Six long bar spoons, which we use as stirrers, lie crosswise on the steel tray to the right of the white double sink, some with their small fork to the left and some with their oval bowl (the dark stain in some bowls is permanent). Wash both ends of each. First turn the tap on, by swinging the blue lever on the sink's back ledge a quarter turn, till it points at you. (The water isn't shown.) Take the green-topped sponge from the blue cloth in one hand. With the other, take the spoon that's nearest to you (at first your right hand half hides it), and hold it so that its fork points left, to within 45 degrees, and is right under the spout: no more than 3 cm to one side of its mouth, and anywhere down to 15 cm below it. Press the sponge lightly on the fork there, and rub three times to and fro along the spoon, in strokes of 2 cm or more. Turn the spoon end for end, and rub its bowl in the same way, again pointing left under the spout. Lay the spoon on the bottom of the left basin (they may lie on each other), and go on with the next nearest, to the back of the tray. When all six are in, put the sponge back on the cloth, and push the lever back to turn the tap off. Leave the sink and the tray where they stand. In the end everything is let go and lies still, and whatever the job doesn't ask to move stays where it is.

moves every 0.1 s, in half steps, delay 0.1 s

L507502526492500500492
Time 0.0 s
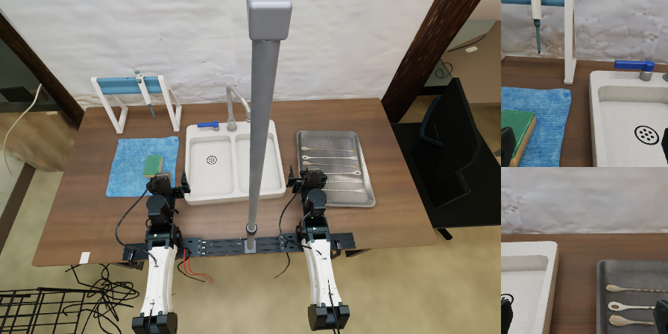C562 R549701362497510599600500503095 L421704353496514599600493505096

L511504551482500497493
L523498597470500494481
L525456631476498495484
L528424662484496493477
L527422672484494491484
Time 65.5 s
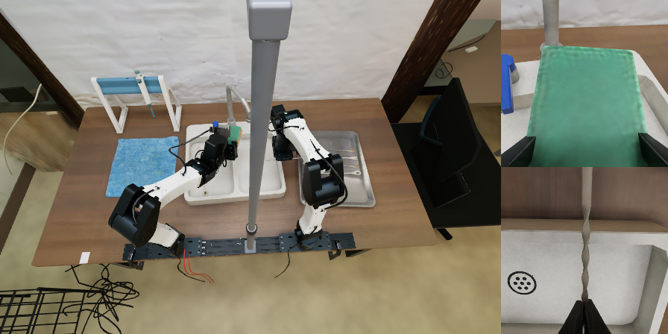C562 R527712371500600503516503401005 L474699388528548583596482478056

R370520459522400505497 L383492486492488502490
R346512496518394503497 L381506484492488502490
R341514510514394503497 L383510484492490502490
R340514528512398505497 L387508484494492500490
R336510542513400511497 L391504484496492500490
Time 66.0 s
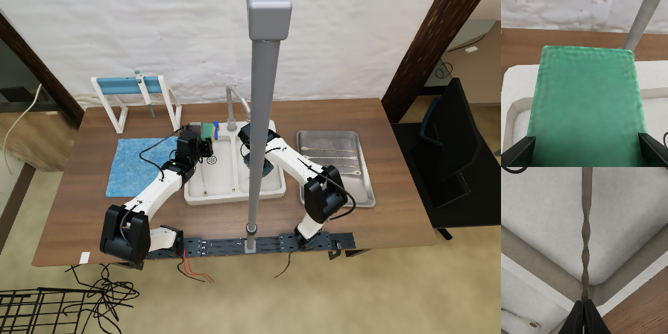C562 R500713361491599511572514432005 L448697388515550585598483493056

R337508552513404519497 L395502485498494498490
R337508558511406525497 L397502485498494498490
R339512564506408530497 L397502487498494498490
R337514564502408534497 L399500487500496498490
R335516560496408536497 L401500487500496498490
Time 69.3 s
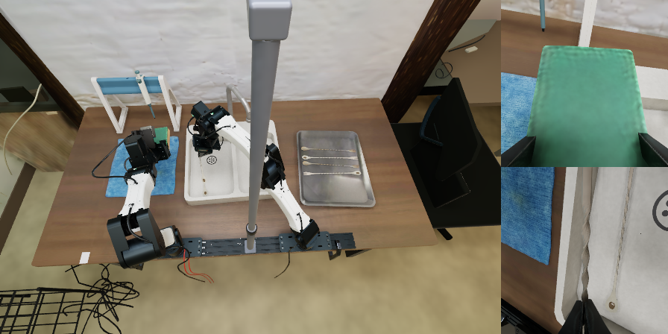C562 R445713379455589489585546524005 L406700384500553585598482511056

R502596502501500482497 L502486502
R504624506505500474497 L502486504
R502642506508500470497 L504486504
R502646508510500470497 L504486504
R503622510511502475497 L504486504
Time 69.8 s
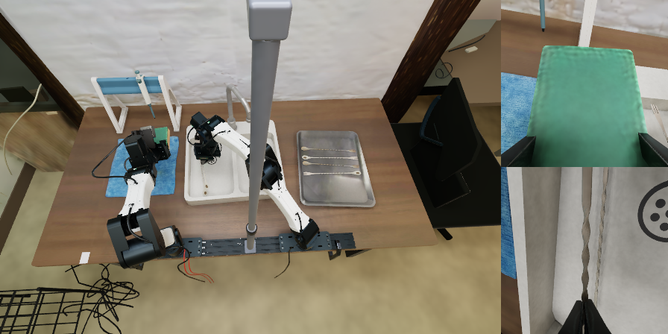C562 R445730378465593487589537525005 L406700384500553585598482511056

R505596514511502481497 L502484502
R505568516511504485497 L502486502
R503556514509504488497 L502486502
R506546508505504488497 L502488502
R508540502503504490497 L502488502
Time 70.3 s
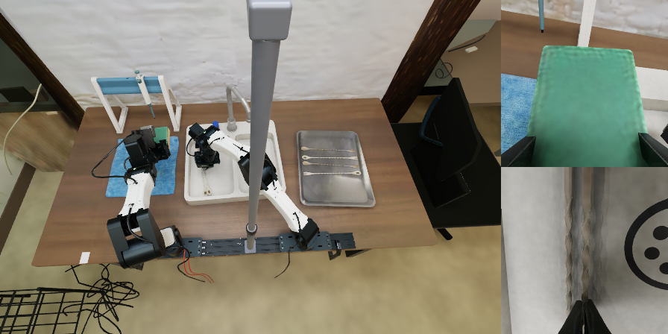C562 R445743380472596492592529527005 L406700384501552585598482511056

R510536499501504490514 L502488502
R510536497499504490512 L502490502
R512536495499504490509 L502490502
R514534497499504488500 L502490502
R514536495499504488500 L502492500
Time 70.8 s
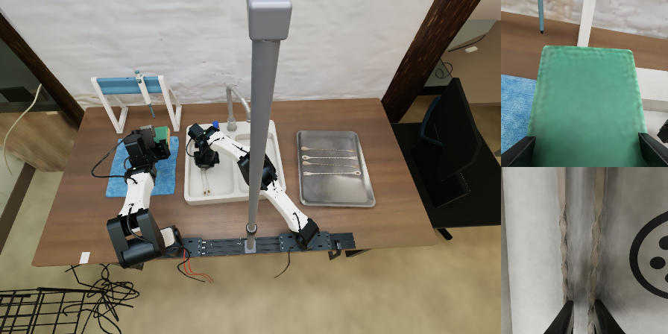C562 R444744380471595493591530527016 L406699384501552585598482510056

R514534495499504488500 L500492500
R516508491499504490500 L502492500
R519482485499504490500 L502492500
R525430475496504494500 L500492500
R530378465498506496500 L500492502
R567354451502522494500 L500492502
R595350443508536492500 L500492502
R633396437511554485500 L500492500
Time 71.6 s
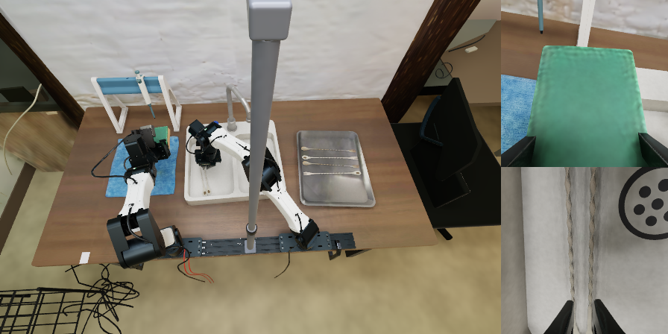C562 R450732374473596491593528523016 L407699384501552585598482510056

R645440449515566479500 L500492500
R654480466513574477500 L500494500
R659494480513576477500 L500494500
R662492498513574481506 L500494500
R669486515515574485506 L500494500
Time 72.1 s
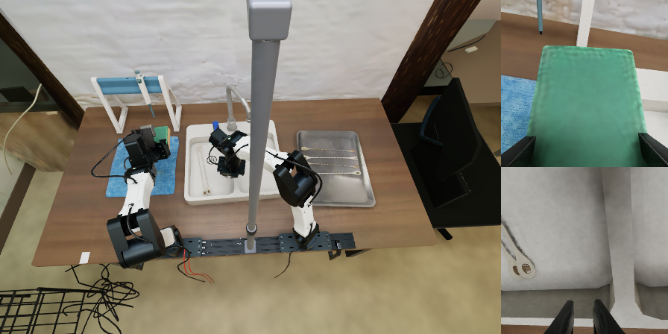C562 R479722359485599500598515489017 L407699385501552585598481510056

R673484525513570489505 L500494500
R675490525510566491500 L500494500
R673494525507562490500 L526494501502504500490
R673498523505560490500 L552494501502508500490
R673500523503558490500 L598492501502514500490
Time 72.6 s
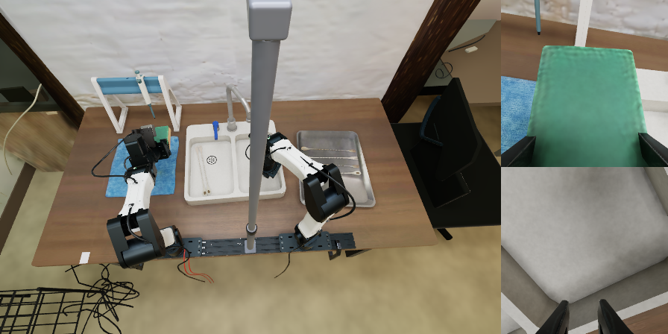C562 R513721363491599508585512448022 L409699385503552585598481508056

R673502521499558490500 L622490496502516500490
R673504521497558490506 L637494493500516500490
R671504519493558490506 L633502491498512500490
R669508515488560491505 L627508492496508500490
R667510519484562493500 L624504496498506500490
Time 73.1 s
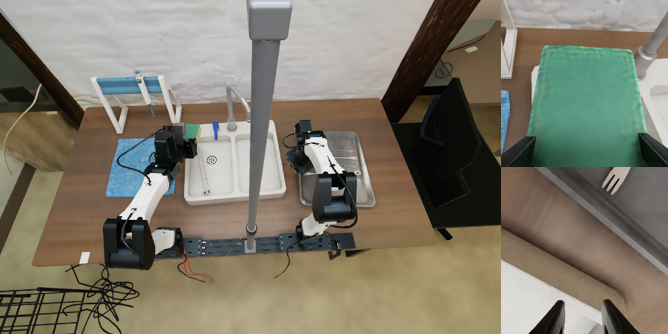C562 R548721369496599510554511416028 L439696386521550584597481486056

R665510522484562493500 L622500504498506502490
R665510522484562495500 L624496510500506502490
R647528516484554495500 L622492512502506500490
R634546511484546497500 L622496512504504500490
R602568501486530497500 L599512513504500498490
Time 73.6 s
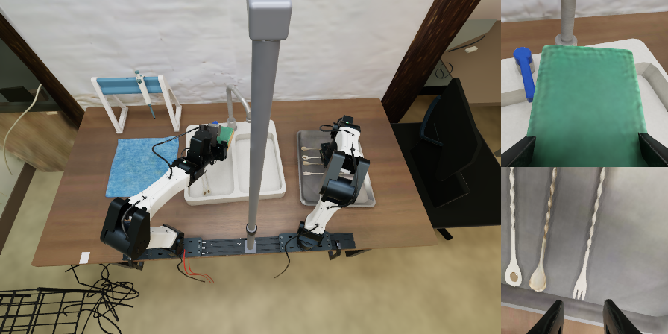C562 R580725376498600504516505401029 L470697385534553578594482472056

R584578504490520495500 L579528514506496498490
R554554503494510494500 L537522514506490498490
R534526504496506492500 L509504516508488498490
R520506499498502492500 L493488516508488496490
R516502495496502492500 L489488513508490496490
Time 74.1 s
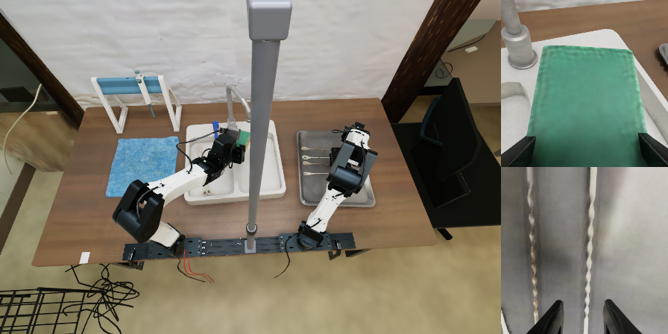C562 R591736377496600501505501400029 L484702385536554576593483468056

R514502491494502494500 L491490512506492498490
R515502489494502494500 L490494509504492498490
R513502489492502494500 L490496509504492500490
R513502489492502494500 L490494509504492500490
R513502489492502494500 L490494509504492500490
R513502489492502494500 L490496509504492500490
R513502487492502494500 L490494509504492498490
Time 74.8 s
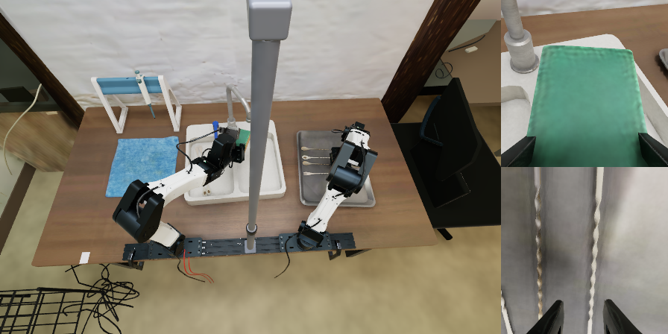C562 R591736378497600502505502400029 L484702386536553577593482469056

R511500489494502496500 L492496508504492498490
R509500490 L492494508504494498490
R504500492 L492496508504494500490
R504500492 L492496508504494500490
R504500492 L490496507504494500490
R504500492 L492496508504494500490
R504500492 L492496508504494500490
R504500492 L492496508504494500490
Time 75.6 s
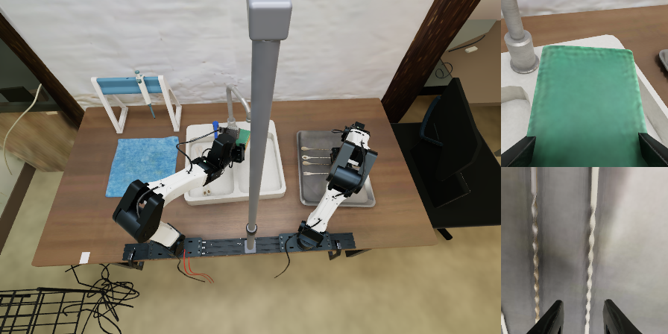C562 R592736377499600501505501400029 L484702386536553577593482469056

R504500494 L490496507504494500490
R504500496 L490496507504494500490
L492498508504494500490
L492498506502494500490
L492498506502494500490
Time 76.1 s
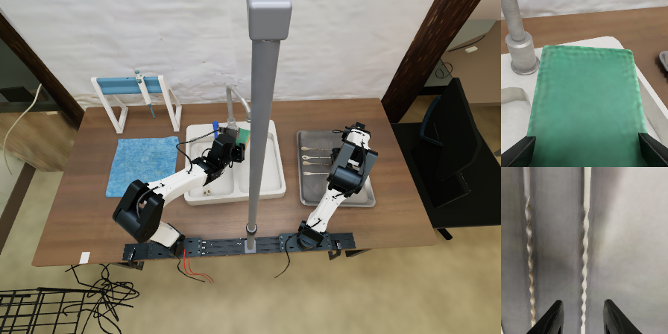C562 R593736376500600500505500400029 L484701386535552578593482469056

L492500506
L492500506
L492500506
L492500506
L494500506
L494500504
L496500502
hold
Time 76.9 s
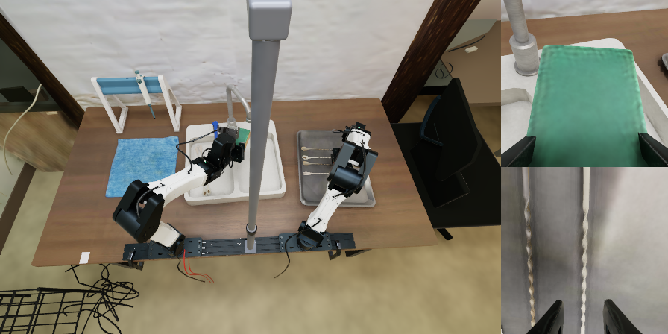C562 R593736376500600499504499400029 L483701386534552578594483471056

hold
R498516502
R498532504
R498540504
R498542502
R496538500
R496536502
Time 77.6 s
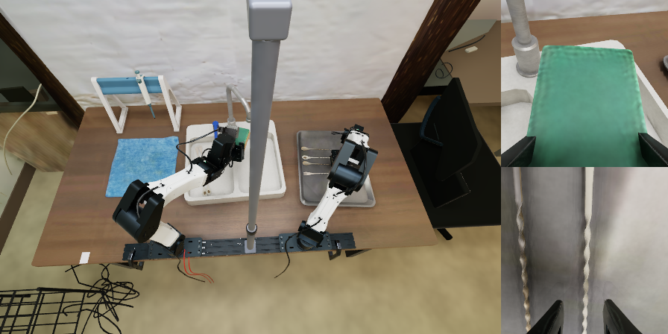C562 R593741377499600499504499400029 L483701386534551579594483471056

R496534500502500498494
R496536500500500500494
R496536500500500500494
R496536500
R494528498502500500494
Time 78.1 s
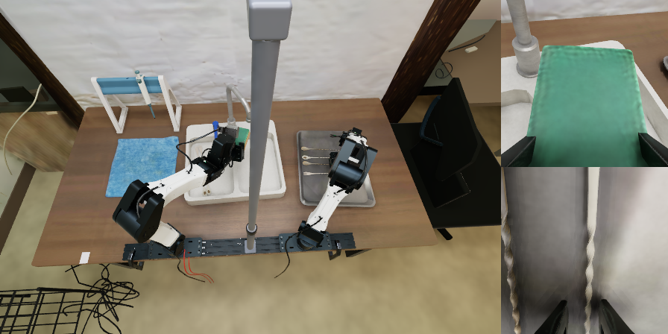C562 R593746377499600499504499400022 L483701387534551579594483471056

R494530498500500500495
R494530494500500500481
R494530492498500500483
R492530492
R491530490
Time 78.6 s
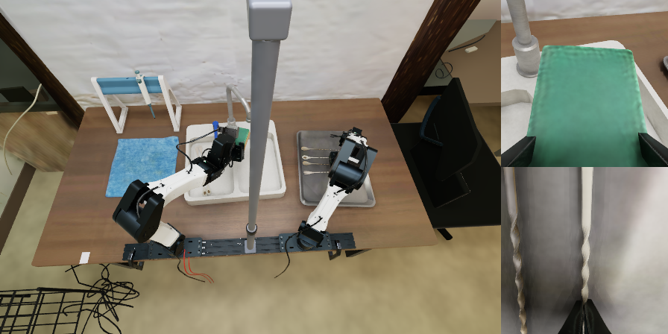C562 R593746378500600500504500400005 L483701387533551579594483471056

R491530490
R491530490
R491512490
R491492490
R486454491
R480416491
R456376496
R434348499
R396354507
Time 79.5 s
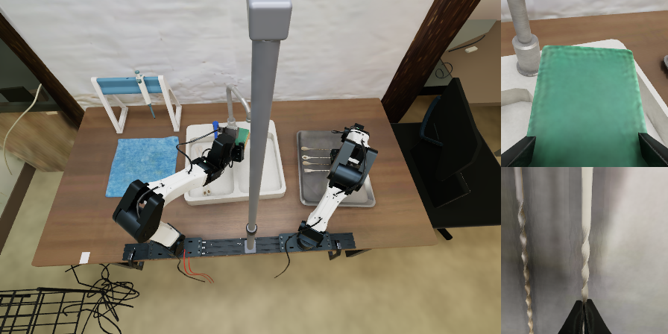C562 R592736377499600498504498400005 L483701386533552579594483471056

R371376509500504500497
R355416517496508502497
R353440523496512502497
R352452528496514502497
R356460537498516502497
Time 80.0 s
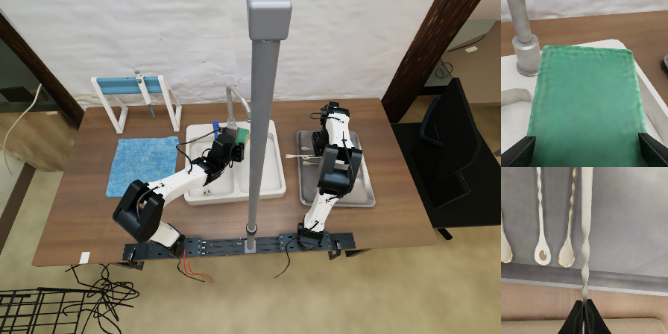C562 R566717385500600500507500400005 L483701386533552579594483471056

R358470539496516502497
R358480537494516502497
R356480535494516502497
R356476535494516500497
R405482515494514500497
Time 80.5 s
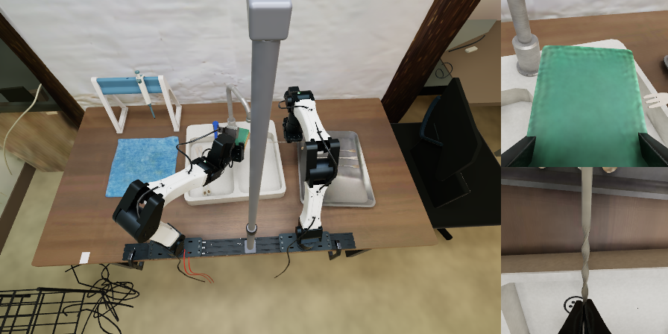C562 R536710397500600502504502400005 L483701386533552579594483471056

R454492496492512500497
R493500476490510497497
R507500482492508500497
R503500490496506500497
R502500492
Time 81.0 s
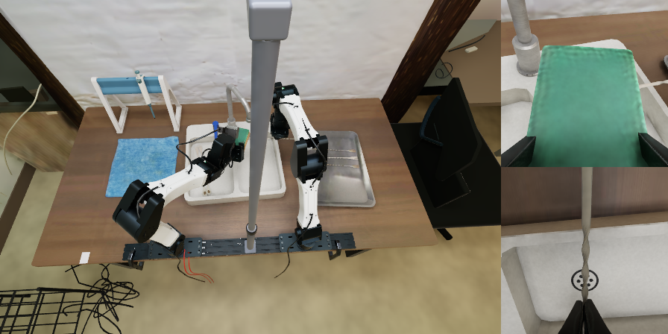C562 R526709398500600500501500400005 L483701386533552579594483471056

R500500492
R500500492
R500500494
R500500492
R500500492
R500500492
R500500492
R500500492
R500500494
R500500494
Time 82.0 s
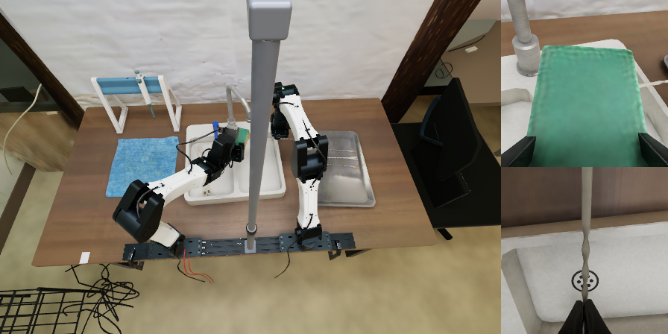C562 R526709398500600500499500400005 L483701386533552579594483471056

R500500494
R500500496
R500500496
R500500496
R500500496
R500500496
R500500496
R500500496
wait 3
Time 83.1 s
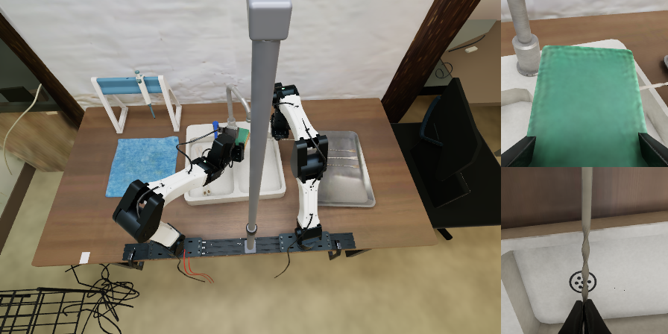C562 R527709397501600499499499400005 L483701386533552579594483471056

hold
L524542499
L550582499
L580584496
L598554497
R484494499500498508497 L540528498
R472492501501496512497 L486526495
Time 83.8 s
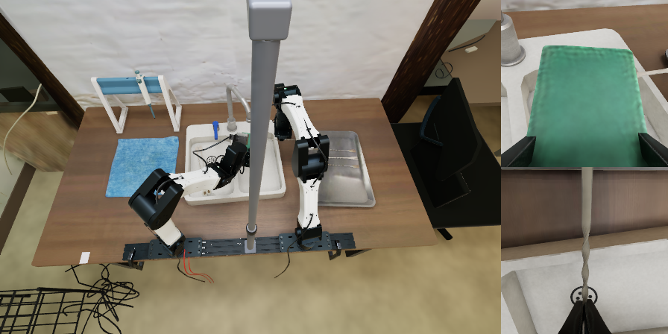C562 R532710397506600498496498400005 L492711387531550581595484474056

R464492500501494512497 L442528493494506500490
R466492500501494512497 L422530490492508502490
R474492503501494510497 L466528490490506505490
R486492503502496506497 L523528487490506509490
R492492506 L569526483489506511490
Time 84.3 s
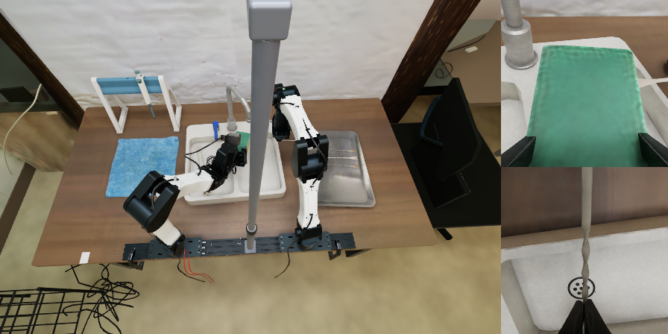C562 R528710397502600497497498400005 L486711388533545583594480473056

R492492504 L593522485488506509490
R490492505504498504497 L537528486488504509490
R488492509506496504497 L477536487486504509490
R490492509506498504497 L424542490488502509490
R490492509506498504497 L402546489486502509490
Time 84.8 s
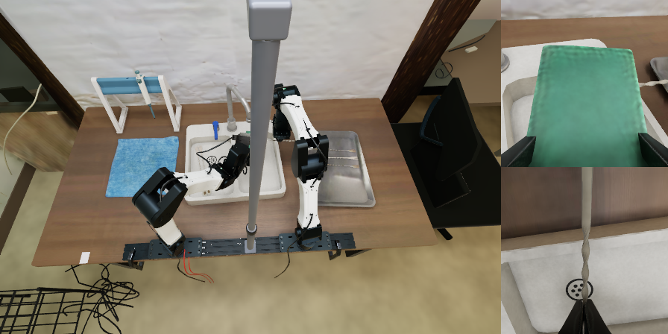C562 R529710396502600496497497400005 L495710387535545582593480470056

R493492510506498502497 L455542488485502511490
R495492510 L519536485487504513490
R496492508 L567528483487506511490
R496492508 L593524483487506511490
R494492508 L537530484488506509490
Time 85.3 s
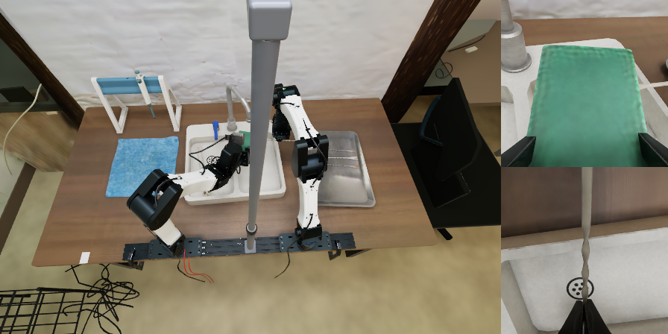C562 R529710396503600497497497400005 L491710388533545583594481473056

R492492508504498504497 L477536485488504507490
R492492508504498504497 L424542490488502509490
R491492510504498504497 L402546489486502509490
R493492510506498502497 L454542490485502511490
R495492510506498500497 L519536485485504513490
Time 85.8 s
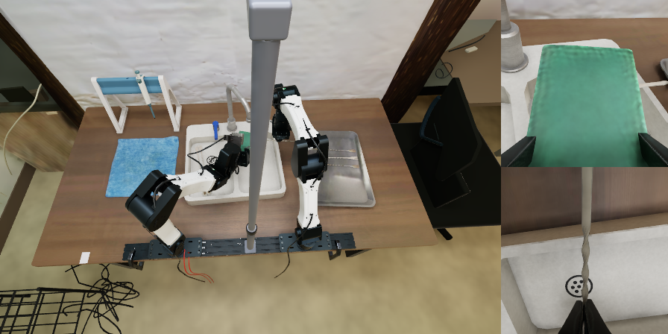C562 R528710396501600496497496400005 L487710388535545583594479472056

R497492510 L569530483487506513490
R498492508 L593524483487506511490
R496492508 L537530484488506509490
R494492508 L475538485488504507490
R494492508 L425510488488502507490
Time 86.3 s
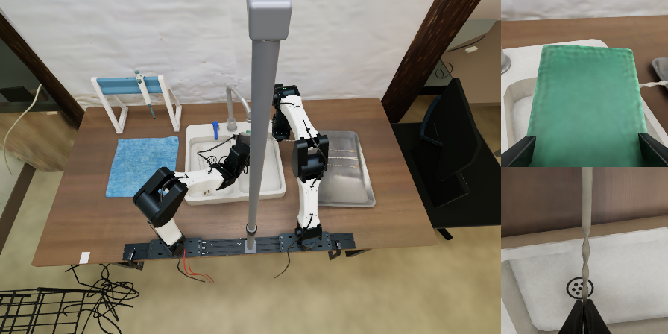C562 R528710396502600497497497400005 L496710388535545582594481471056

R494492508 L402480489486502509490
R496492508504464502497 L422442490485502511490
R500492508506430500497 L457412488490506509490
R502494508504388498497 L493428488494510506490
R504496506504360496497 L505454490496510504490
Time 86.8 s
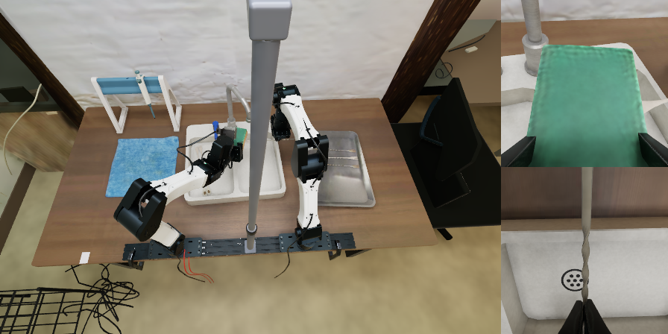C562 R527709397499600497515498401005 L482701388531549581595481475056

R506498504504340496497 L503488488496506506490
R506500502502330496497 L503498490496506506490
R506502502502326496497 L504488496
R506502502502324496497 L502484498
R506502502502322496497 L506482498
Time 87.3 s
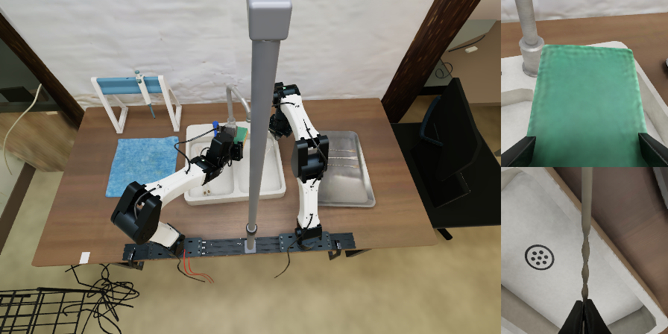C562 R526709397498600499589501454005 L482699386532552579595483473056

R506502502502322496497 L506480498
R506502502502322496497 L506482498
R506502502502320496497 L506484500
R506502502502320496497 L510490501
R506502502502320496497 L512498501
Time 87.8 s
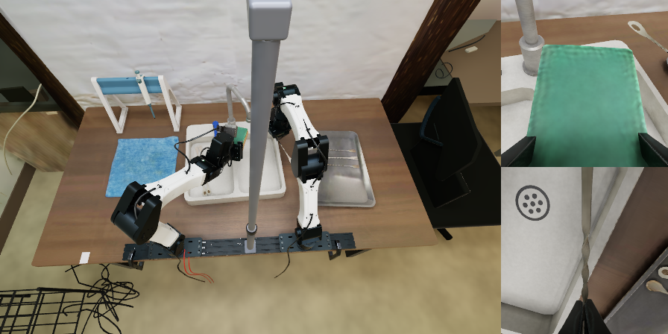C562 R526709397498600499584503555005 L481700386532552579595483473056

R506502502502336496497 L510504501
R506502502502350494497 L510512501
R506502502502396494497 L510514501
R508502502502436494497 L510510501
R506502502500466496497 L510500501
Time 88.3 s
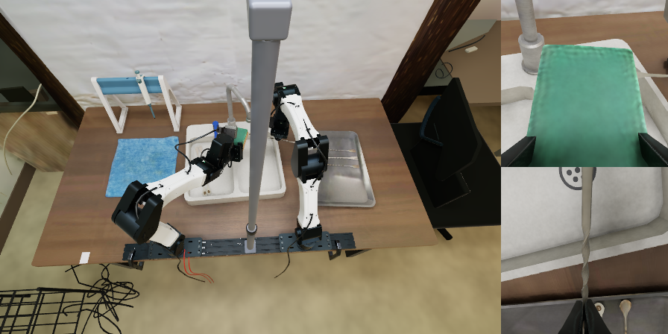C562 R526709397498600499513502599005 L482701386532552579595483473056

R506502502500482496497 L510498501
R506502502500490496497 L508498498
R506502502500494496497 L508500498
R506502502 L508500498
R506502502 L508500498
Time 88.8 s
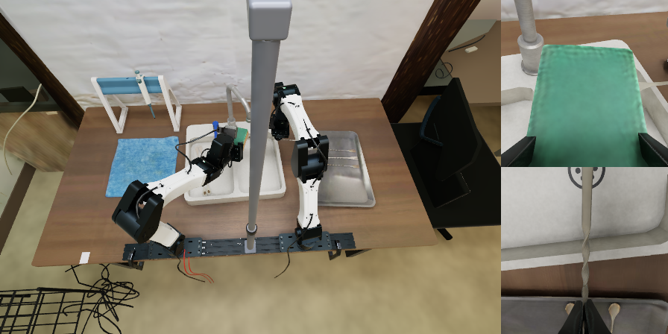C562 R526709397498600499503502600005 L482701387532552579595482473056

R506502502 L508500498
R506502502 L508500498
R506502500 L508500498
R504502500 L508500498
R502504500 L508500498
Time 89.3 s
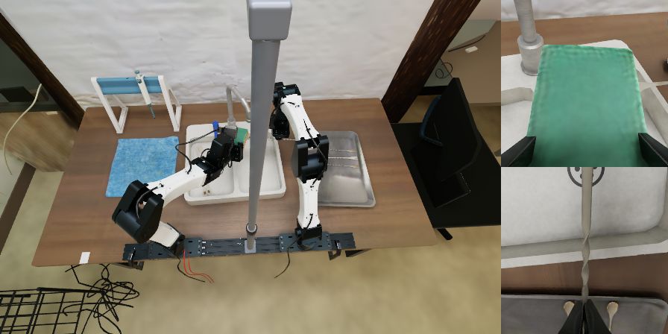C562 R526708397499600499502501600005 L482701387532551579595482473056

L506502498
L504502500
L504502500
L504502500
L504502500
L504502500
L504500498
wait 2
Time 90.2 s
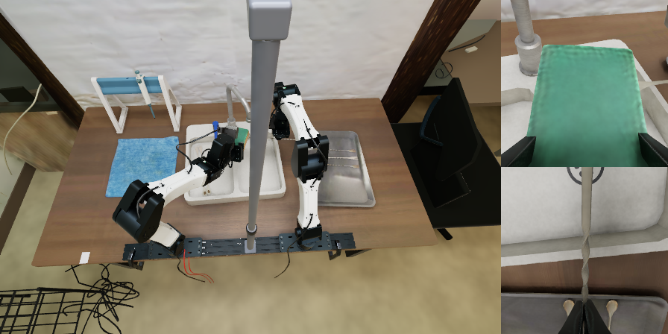C562 R527708397499600499502501600005 L482701386533551579594483472056

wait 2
L526540497
L550580497500502498490
L578584496
L586556500
R486496495500500508497 L532538498
R480490495499500512497 L476534495492498500490
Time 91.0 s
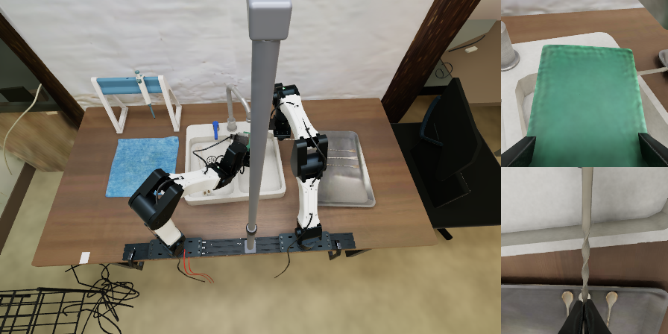C562 R530710398506600499502501600005 L494710387534548581594484470056

R480490495501500512497 L424538494490498501490
R480490495501500512497 L402542493488500503490
R486490497501502510497 L448540491486498509490
R496490498502502506497 L507538490485498511490
R500490498 L553534487485498511490
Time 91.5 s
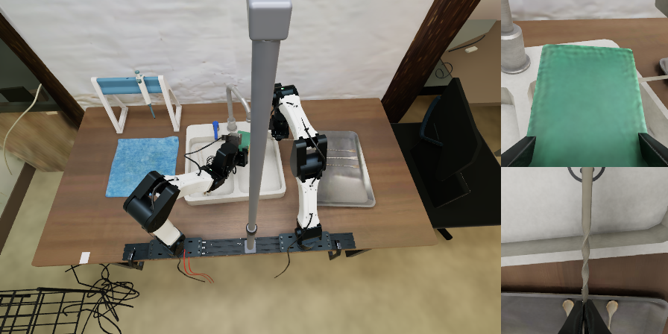C562 R527710398502600498501502600005 L487710388536544582593480470056

R500490496 L579530486485500511490
R498490498 L525536485484500509490
R496490498 L463544488484498509490
R496490498 L412550492484496509490
R496490500502502506497 L390552490484498509490
